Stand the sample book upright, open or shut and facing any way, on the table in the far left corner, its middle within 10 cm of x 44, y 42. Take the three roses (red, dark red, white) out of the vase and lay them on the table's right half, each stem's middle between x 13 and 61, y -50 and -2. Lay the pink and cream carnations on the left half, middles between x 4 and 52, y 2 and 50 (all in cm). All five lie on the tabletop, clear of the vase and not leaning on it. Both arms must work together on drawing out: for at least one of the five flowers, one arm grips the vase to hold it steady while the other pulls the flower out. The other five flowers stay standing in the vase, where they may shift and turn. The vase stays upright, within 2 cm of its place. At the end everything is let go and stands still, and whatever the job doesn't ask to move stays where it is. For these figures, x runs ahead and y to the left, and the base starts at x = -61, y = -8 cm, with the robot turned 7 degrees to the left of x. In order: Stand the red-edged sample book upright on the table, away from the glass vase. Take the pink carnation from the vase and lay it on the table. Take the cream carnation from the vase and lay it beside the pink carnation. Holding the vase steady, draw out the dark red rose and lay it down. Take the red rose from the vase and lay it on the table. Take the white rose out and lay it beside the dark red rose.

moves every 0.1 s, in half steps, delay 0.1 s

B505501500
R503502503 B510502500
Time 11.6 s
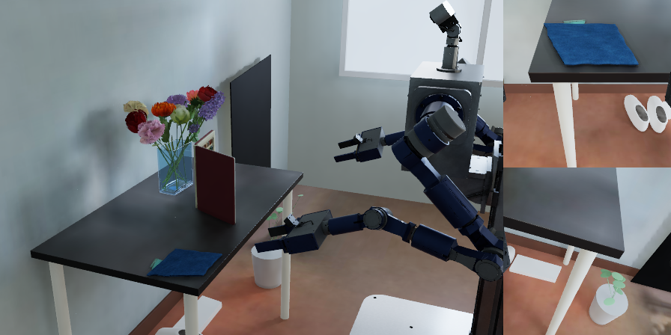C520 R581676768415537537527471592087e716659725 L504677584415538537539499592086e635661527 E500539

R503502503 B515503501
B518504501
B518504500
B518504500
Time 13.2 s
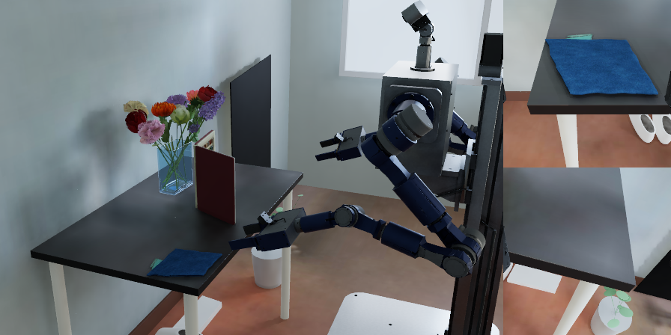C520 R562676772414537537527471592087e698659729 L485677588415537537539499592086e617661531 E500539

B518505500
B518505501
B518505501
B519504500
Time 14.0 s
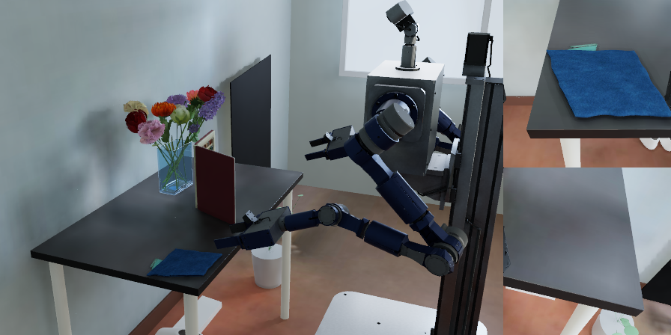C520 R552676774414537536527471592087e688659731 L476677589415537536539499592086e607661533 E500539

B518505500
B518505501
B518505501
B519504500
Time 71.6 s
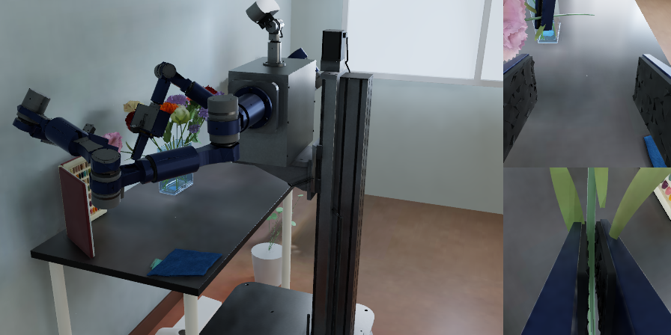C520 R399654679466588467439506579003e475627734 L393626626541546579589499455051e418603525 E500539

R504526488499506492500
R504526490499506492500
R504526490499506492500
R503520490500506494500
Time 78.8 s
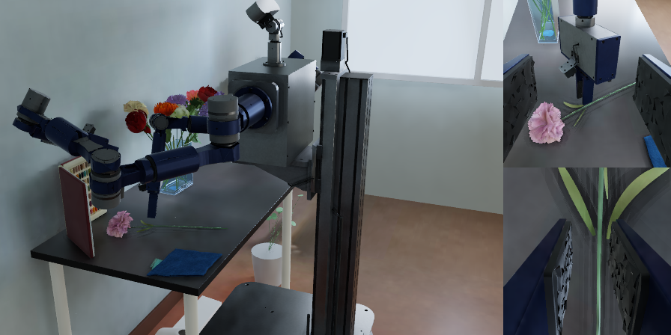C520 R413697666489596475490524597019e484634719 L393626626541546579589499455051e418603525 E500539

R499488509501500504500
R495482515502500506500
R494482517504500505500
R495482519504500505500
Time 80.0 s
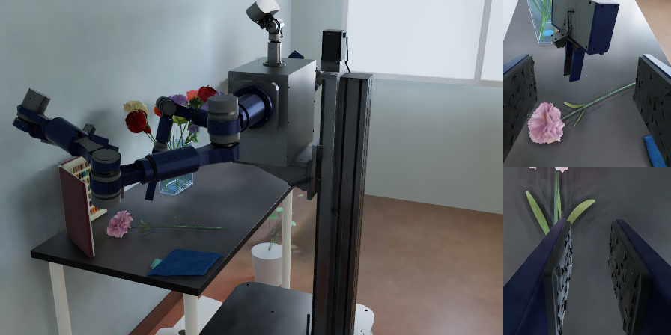C520 R409685679474595485487513598019e485638725 L393626626541546579589499455051e418603525 E500539

R493486520505500507500
R495486519503500507500
R496484523503500507500
R498484522505500507500
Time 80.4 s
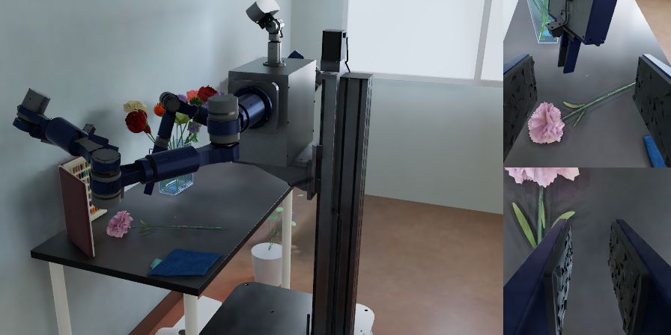C520 R408682683469594487487510599019e485640727 L393626626541546579589499455051e418603525 E500539

R498484522506500509500
R496484523504500509500
R496486523504500509500
R496486523504500509500
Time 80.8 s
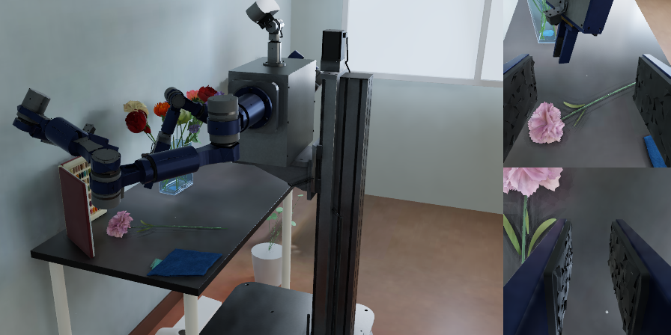C520 R407678688462592490486505599019e486642731 L393626626541546579589499455051e418603525 E500539

R498488518503500507500
R498486518505500507500
R500484522505500507500
R500484522503500507500
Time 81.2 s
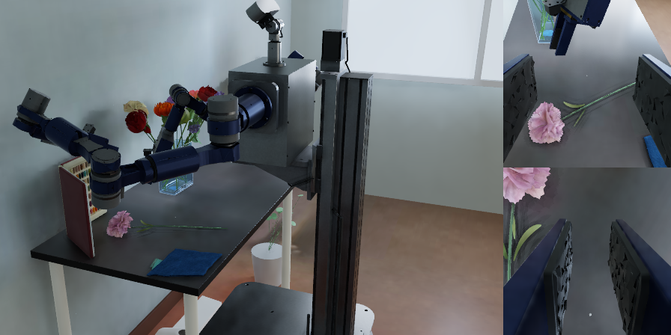C520 R407675692458590492486502599019e487643733 L393626626541546579589499455051e418603525 E500539

R500484522504500509500
R500482522504500509500
R500484522503498507500
R501484523504498509500e509512507
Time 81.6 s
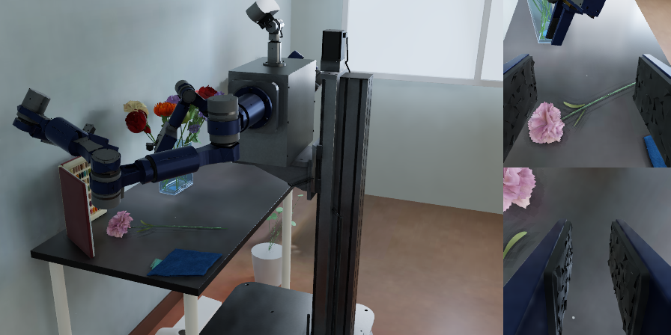C520 R407670697451587495486498599019e488645737 L393626626541546579589499455051e418603525 E500539

R500486522503500507500e509512505
R501486519503502507500
R502484521504500509500
R502482521504500509500
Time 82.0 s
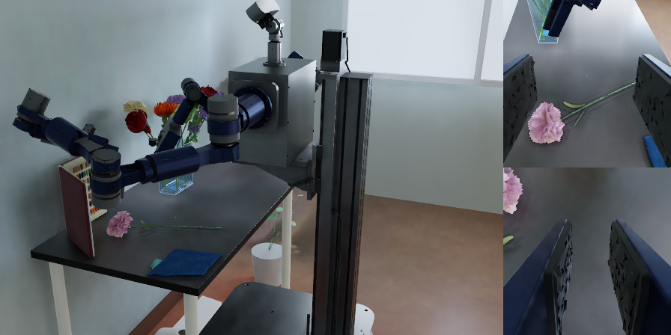C520 R407667701446584497486495599019e489647739 L393626626540546579589499455051e418603525 E500539

R502482521503500507500
R502484523503500507500
R501484523504500509500
R500484522504500509500
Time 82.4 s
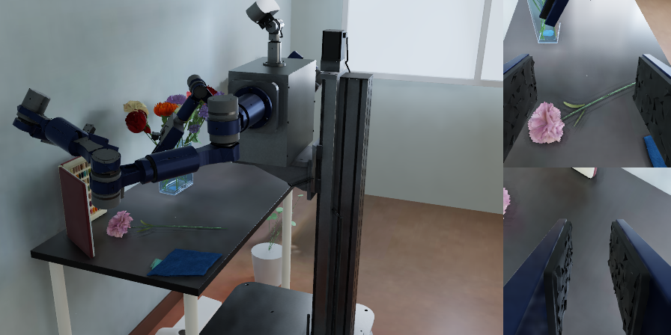C520 R407663706440580499487492599019e490648744 L393626626540546579589499455051e418603525 E500539

R502484521503500507500
R504484520503500507500
R504482520504500509500
R502482521504500509500
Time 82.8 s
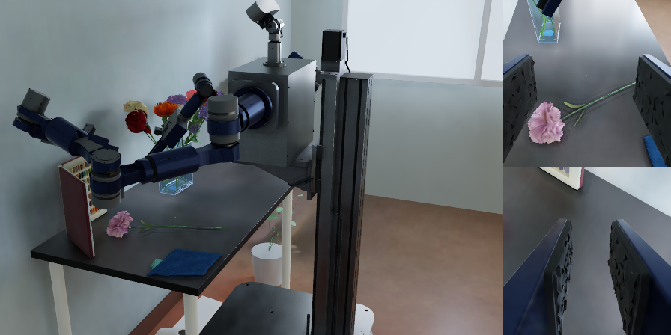C520 R407659710435576500487489599019e491649747 L393626626540546579589499455051e418603525 E500539

R502484521503500507500
R502484523504500509500
R502482523504500509500
R502482521503500507500
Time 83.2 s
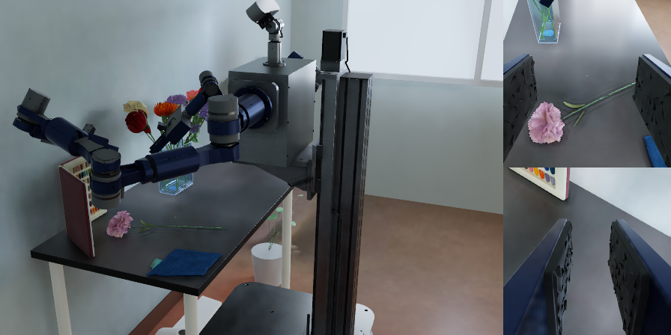C520 R408656714431572502488486598019e493650751 L393626626540546579589499455051e418603525 E500539

R502484521503500507500
R502484521504500509500
R502482521502500510500
R504482520501500508500
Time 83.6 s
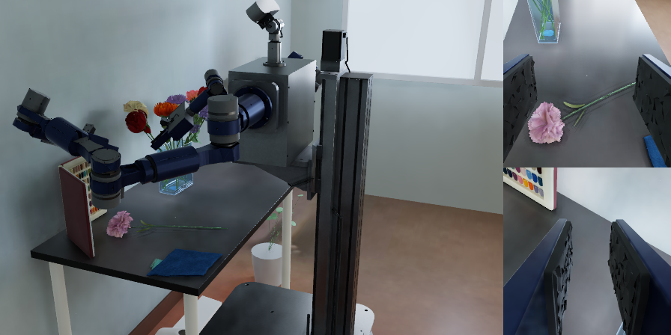C520 R409651719425567504489482598019e494651755 L393626626540546579589499455051e418603525 E500539

R504482520503500507500
R502482521504500509500
R502482521504500509500
R504482520504500509500
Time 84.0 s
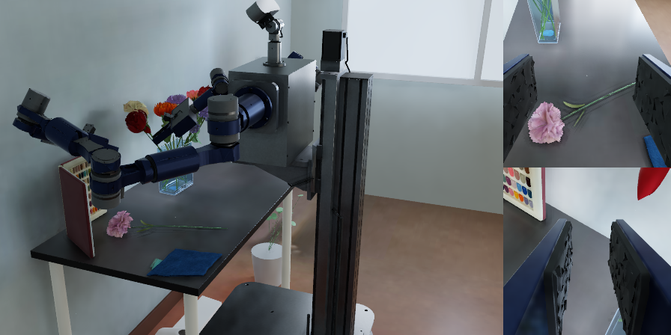C520 R409647723421561505490480597019e496652759 L393626626540546579589499455051e418603525 E500539

R504484520503500507500
R502484521503500507500
R502482521502500510500
R502482521502500510500e515508511
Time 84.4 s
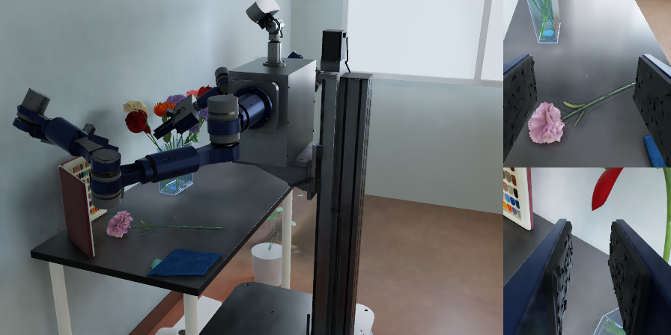C520 R410643728417556506492477597019e498653763 L393626626540546579589499455051e418603525 E500539

R502482521503500507500e513506510
R502482521503502507500
R502482521502502510500
R502480521502500510500
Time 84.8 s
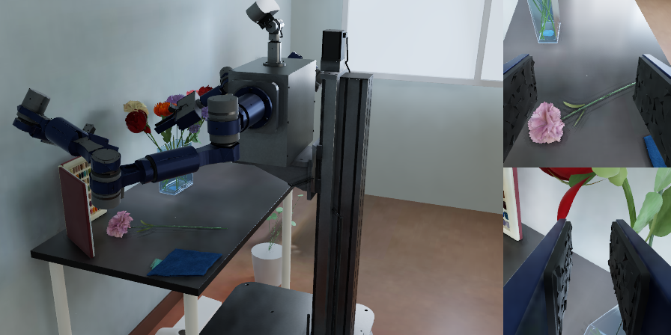C520 R410639732414550507494475597019e501653766 L393626626540546579589499455051e418603525 E500539

R503484518503500507500
R497486519503500507500
R491486521504500509500
R492486523504500509500
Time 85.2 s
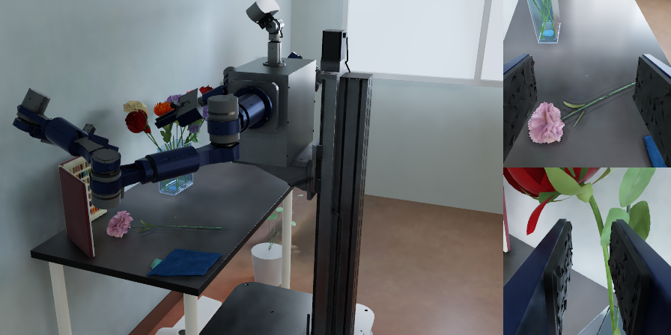C520 R409636737410544508496473596019e503654771 L393626626540546579589499455051e418603525 E500539

R492488523501500508500
R492488518501500508500
R492496512
R491502506
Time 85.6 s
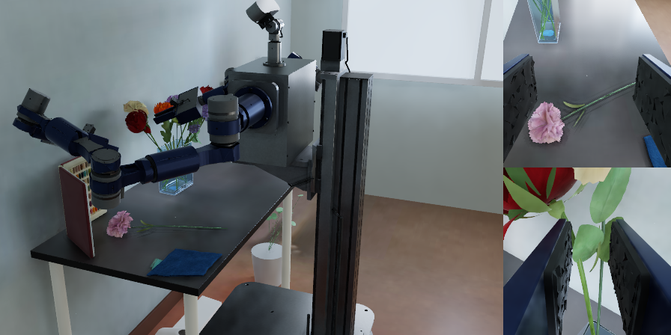C520 R407633740408539509497471596019e505654774 L393626626540546579589499455051e418603525 E500539

R493502503e495492510
R493502503e498492512
R491500506501502502500
R493502503
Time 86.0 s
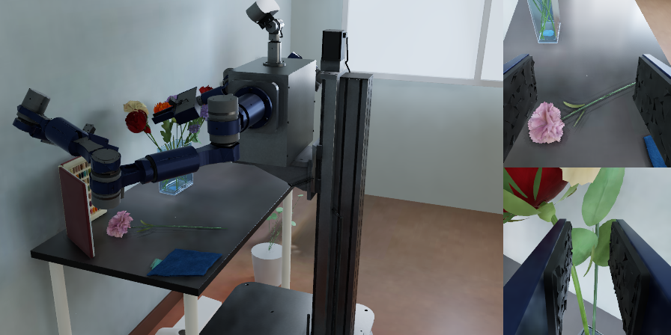C520 R405634741408539510498471596019e506653775 L393626626540546579589499455051e418603525 E500539

R493502503
R493500503
R493500503501500502500
R493502503
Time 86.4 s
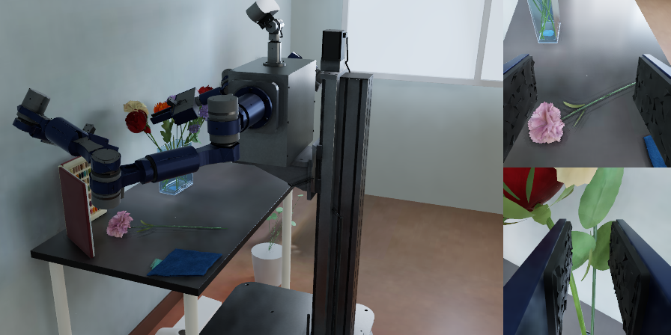C520 R404634741408538509498471596019e506653775 L393626626540546579589499455051e418603525 E500539

R493504503
R493502503
R496500501
hold
